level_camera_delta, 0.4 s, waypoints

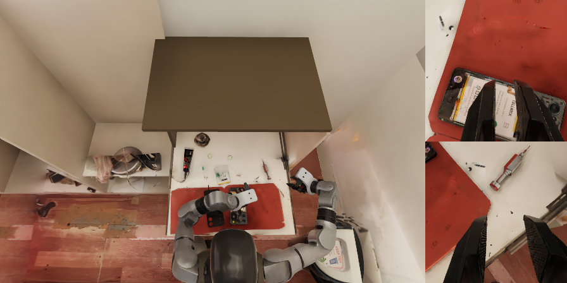R 347 957 262, -56 72 41, 61 2 80, 32. L 154 977 180, 57 80 18, 29 2 -96, 15. Camera 1055, 1 90 43, 100 -1 0

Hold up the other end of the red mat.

R500500500500500500501 L577514440497505508505
